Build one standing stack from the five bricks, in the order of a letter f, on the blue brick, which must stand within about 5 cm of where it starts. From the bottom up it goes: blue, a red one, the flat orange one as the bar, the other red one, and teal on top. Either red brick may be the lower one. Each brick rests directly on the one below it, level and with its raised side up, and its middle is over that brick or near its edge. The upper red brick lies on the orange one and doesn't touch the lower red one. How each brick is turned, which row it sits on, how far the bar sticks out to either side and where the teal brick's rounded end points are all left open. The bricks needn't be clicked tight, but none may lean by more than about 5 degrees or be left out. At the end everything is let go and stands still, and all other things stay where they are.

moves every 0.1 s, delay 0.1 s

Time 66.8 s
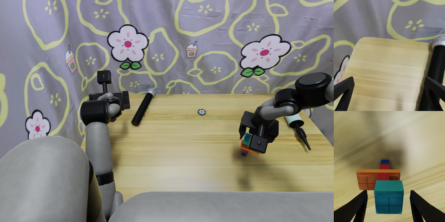C547 R574623332500600499410500543053e612521272 L447611373488555583599500514090e467608258

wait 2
R500488500
R500477500
R501464502
R503455507
R506460512
R506468514
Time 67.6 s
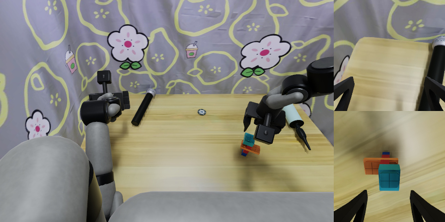C547 R574611333500600499410500543054e612516269 L447611373488555583599500514090e467608258

R505483509
R501493503
R497498498
R497498497
R498498498
R498498498
R498498498
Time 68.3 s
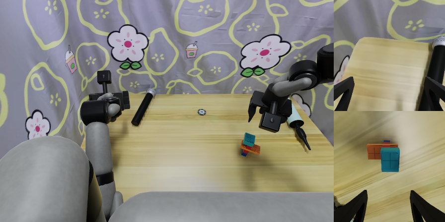C547 R576605337500600500410500544054e612514268 L447611373488555583599500514090e467608258

R498498499
hold
hold
hold
hold
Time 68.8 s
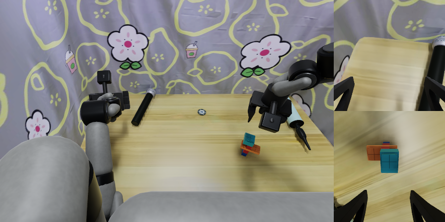C547 R576605336500600499410500543054e612514268 L447611373488555583599500514090e467608258

hold
hold
hold
hold
hold
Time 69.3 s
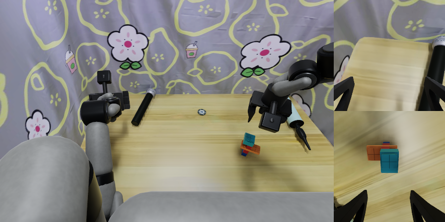C547 R576605336500600499410500543054e612514268 L447611373488555583599500514090e467608258

hold
hold
hold
hold
